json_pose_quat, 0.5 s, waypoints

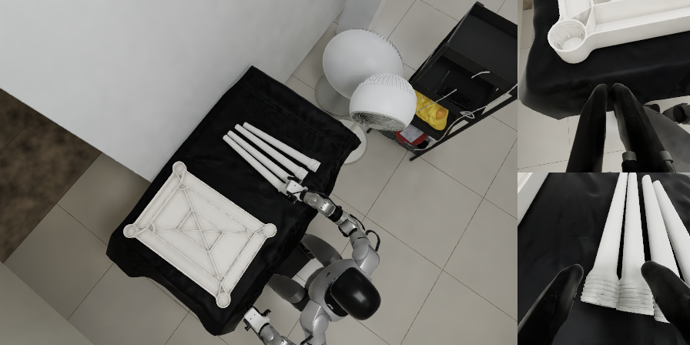R 406 -156 85, 81 15 -57, 27 -95 13, 62. L 143 306 62, 72 5 -69, 4 -100 -3, 0. Camera 279 118 1455, 18 -16 -97, -68 -73 0
{"right": {"position": [0.406, -0.156, 0.085], "rotation": [0.007, -0.874, -0.153, -0.462], "gripper": 0.062}, "left": {"position": [0.143, 0.306, 0.062], "rotation": [0.020, -0.919, -0.012, -0.393], "gripper": 0.000}}

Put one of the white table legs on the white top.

{"right": {"position": [0.404, -0.147, 0.082], "rotation": [0.023, -0.877, -0.150, -0.456], "gripper": 0.061}, "left": {"position": [0.143, 0.305, 0.062], "rotation": [0.021, -0.921, -0.010, -0.390]}}
